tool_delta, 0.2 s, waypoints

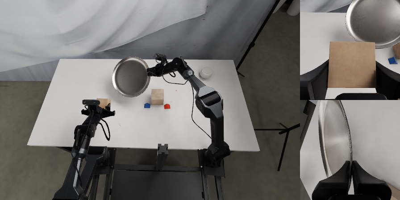R -19 800 613, -70 67 25, 71 61 36, 4. L -268 765 382, 5 57 82, 100 0 -7, 59. Camera 994, -2 88 47, 100 2 0

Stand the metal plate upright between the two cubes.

R481480443489505464496 L500500500500500500482
